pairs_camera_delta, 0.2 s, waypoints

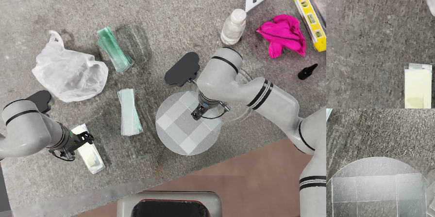R 117 6 858, 3 24 97, 72 -68 15, 38. L -232 106 823, 2 24 97, 85 -52 11, 51. Camera 880, -2 -23 -97

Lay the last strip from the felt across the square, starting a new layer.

R: position x=-5 y=-3 z=+6 rotation rx=+0.1 ry=+0.0 rz=+0.0 grip=-10 | L: position x=+2 y=+1 z=+8 rotation rx=+0.1 ry=+0.0 rz=+0.0 grip=+1
